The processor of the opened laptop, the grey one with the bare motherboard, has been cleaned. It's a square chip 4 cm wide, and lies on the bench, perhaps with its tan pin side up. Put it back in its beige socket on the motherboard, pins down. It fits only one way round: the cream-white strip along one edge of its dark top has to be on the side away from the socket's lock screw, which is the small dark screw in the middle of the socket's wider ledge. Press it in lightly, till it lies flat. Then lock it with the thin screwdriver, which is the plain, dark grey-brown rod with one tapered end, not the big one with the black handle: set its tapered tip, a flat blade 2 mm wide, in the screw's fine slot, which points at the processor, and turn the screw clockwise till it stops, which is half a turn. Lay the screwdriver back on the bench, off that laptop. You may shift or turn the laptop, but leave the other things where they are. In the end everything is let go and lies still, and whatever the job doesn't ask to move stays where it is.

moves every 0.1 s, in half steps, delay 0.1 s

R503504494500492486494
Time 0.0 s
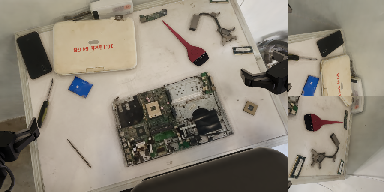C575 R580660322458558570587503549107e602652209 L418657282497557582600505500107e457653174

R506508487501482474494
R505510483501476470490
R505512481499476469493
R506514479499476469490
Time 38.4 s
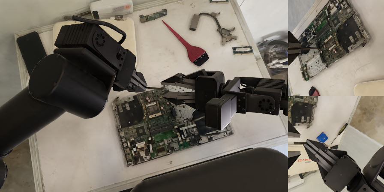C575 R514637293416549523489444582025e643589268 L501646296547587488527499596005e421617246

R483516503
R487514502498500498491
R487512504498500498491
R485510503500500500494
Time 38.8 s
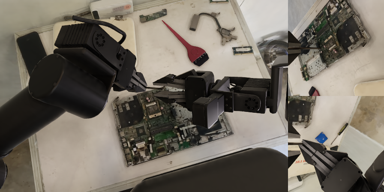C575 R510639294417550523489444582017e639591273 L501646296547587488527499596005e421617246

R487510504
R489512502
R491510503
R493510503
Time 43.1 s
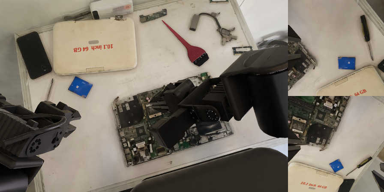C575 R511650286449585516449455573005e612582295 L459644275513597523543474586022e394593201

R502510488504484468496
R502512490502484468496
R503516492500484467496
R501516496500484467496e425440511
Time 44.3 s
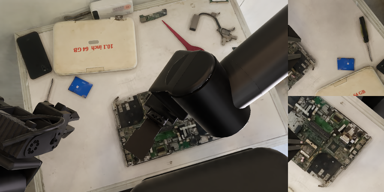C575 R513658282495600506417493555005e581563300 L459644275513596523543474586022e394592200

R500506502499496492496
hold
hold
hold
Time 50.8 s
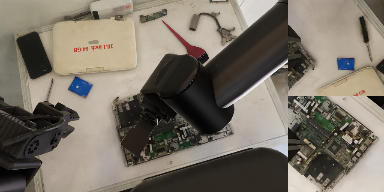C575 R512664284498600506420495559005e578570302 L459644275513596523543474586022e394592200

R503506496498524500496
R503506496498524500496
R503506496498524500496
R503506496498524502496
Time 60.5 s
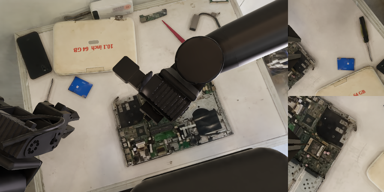C575 R511664285497600508567497574004e586572302 L459644275513596523543474586022e394592200

hold
hold
hold
R500500502
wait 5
R500502500
R500504500
hold
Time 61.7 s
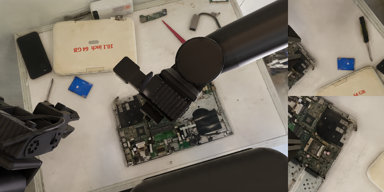C575 R511664285497600507567497574004e586573302 L459644275513596523543474586022e394592200

hold
hold
hold
R500502500
R500504500
R500504500
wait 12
R502504500500510500496
R502504500500520502496
R502504498500524502496
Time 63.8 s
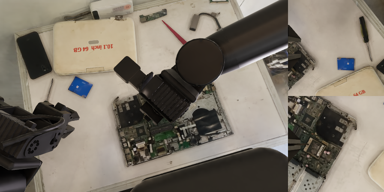C575 R511664285496600508572497569004e587573302 L459644275513596523543474586022e394592200

R504504499500524500496
R504504499500522500496
R504504499500522502496
R504504499498522502496e516526501
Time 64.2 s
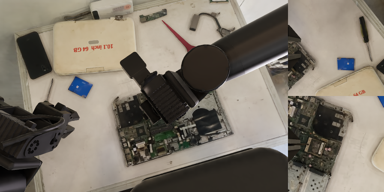C575 R511664285497600509583498556004e589576302 L459644275513596523543474586022e394592200

R504504499498524500496e514528500
R502504498498524500496
R502504498500522502496
R504504499500522502496
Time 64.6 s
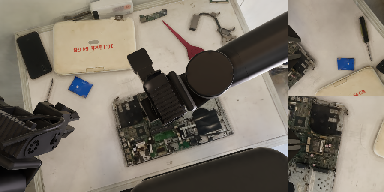C575 R511664285497600509591499542004e591579302 L459644275513596523543474586022e394592200

R504504499498522500496
R504504499498524500496
R504504499498524500496
R504504499498522500496
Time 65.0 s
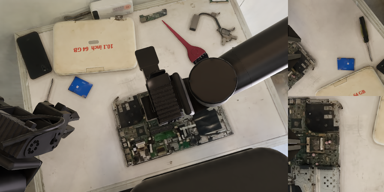C575 R511664286498600509597500526004e592582302 L459644275513596523543474586022e394592200

R502504498500522500496
R502504498500522502496e504528499
R504504499498522502496e504528499
R504504499498524502496
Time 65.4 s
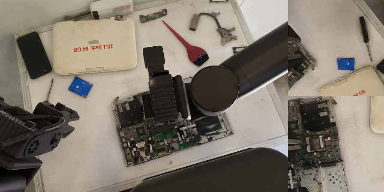C575 R511664286498600509599501510004e592585302 L459644275513596523543474586022e394592200

R502504498498524500496
R502504498498512500496
R502504498
R502504498
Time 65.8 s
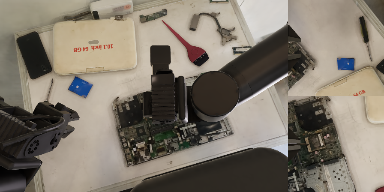C575 R511664286498600509600502501004e591587302 L459644275513596523543474586022e394592200

R502504498
R502504498
R502504498
R502504498
R502504498
R502504498
R502504498
R502504498
R502504498
R502504498
R502504498500510500496
R504504499500520500496
R504504499498522500496
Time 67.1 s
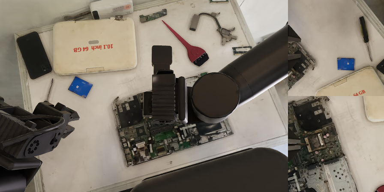C575 R511664286498600509600502494004e591588302 L459644275513596523543474586022e394592200

R504504499498520500496
R504504499498522500496
R504504499498522500496
R504504499498522500496
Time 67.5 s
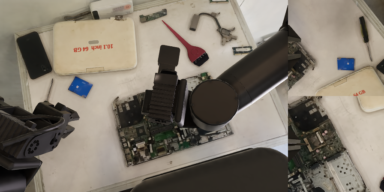C575 R512664286499600509598503478004e589591302 L459644275513596523543474586022e394592200

R504504499498522500496e496526497
R504504499498522502496e496526497
R504504499498522502496
R502504498498522500496
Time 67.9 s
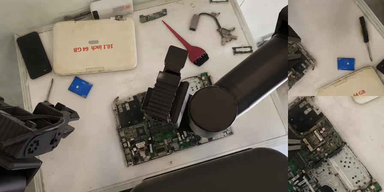C575 R512664286499600508593504463004e588594301 L459644275513596523543474586022e394592200

R502504498498522500496
R502504498498520502496
R505504497498520502496
R505504497498522502496
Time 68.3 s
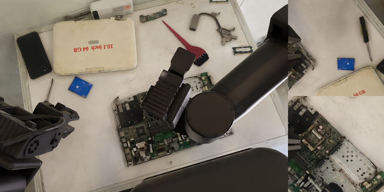C575 R512664286499600508586505449004e585596301 L459644275513596523543474586022e394592200

R503504496498522500496
R503504496496520499496
R502504498496520499496
R503504496498522502496
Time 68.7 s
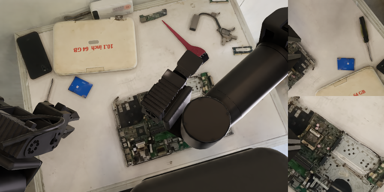C575 R512664286499600507577505437004e583599301 L459644275513596523543474586022e394592200

R503504496498522502496
R503504496498512500496
R503504496
R503504496
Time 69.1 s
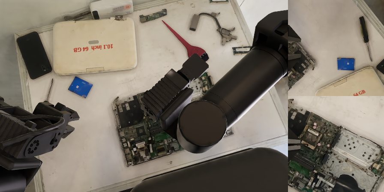C575 R513664286498600507570506429004e581600300 L459644275513596523543474586022e394592200

R503504496
R503504496
R503504496
R503504496
R503504496
R503504496
R503504496
R503504496
R503504496
R503504496
R500504500
R497502506
R499498504
R499496504
R500476502
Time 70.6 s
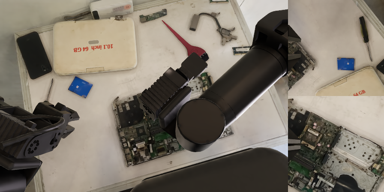C575 R512664287499600506571505429004e581599301 L459644275513596523543474586022e394592200

R500458500
R498468500
R498488500
hold
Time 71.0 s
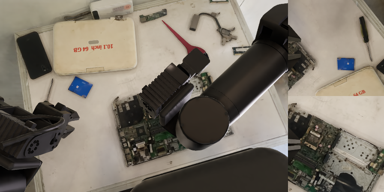C575 R512660287499600506570505429004e580595301 L459644275513596523543474586022e394592200

hold
R502480513511492496506
R501464529524484492500
R498468555530480489500
R499480571529480487500
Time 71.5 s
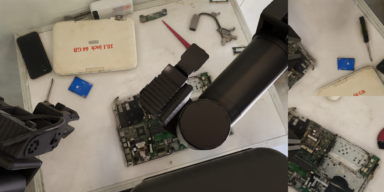C575 R512655292503598518577510437004e578589302 L459644275513596523543474586022e394592200

R500490555520488491500
R500496555518490493500
R501504565518488491500
R503504574520488489500
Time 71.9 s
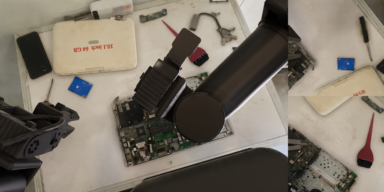C575 R512654304506594532584512447004e577581303 L459644275513596523543474586022e394592200

R503508574518490489500
R501512575518490489500
R501516575520490489500
R502510547512494492500
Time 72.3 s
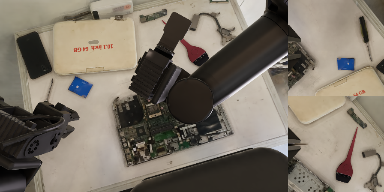C575 R512657319510589545589513456004e577578303 L459644275513596523543474586022e394592200

R502514545512494492500
R499520561516490489500
R504526570519488485500
R502530567521488485500
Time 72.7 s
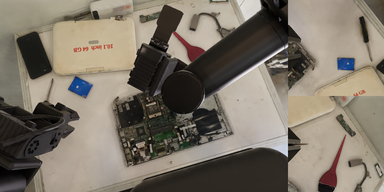C575 R512660330513583555592510463004e573578302 L459644275513596523543474586022e394592200

R503536565521488483500
R502534547517490485500
R504542535520490481500
R501554531522488478500
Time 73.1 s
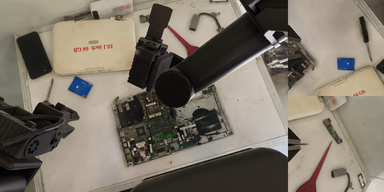C575 R512667341517572568596505471004e567580301 L459644275513596523543474586022e394592200

R501546514513492486500
R502528502505496495500e500532500
R499520494e508530501
R501528482
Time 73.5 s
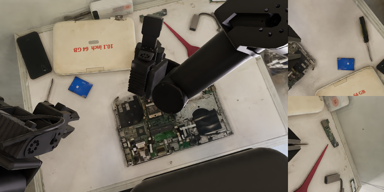C575 R512673342518566573597500476004e561586300 L459644275513596523543474586022e394592200

R498528479
R498530479
R499530484
R500526488
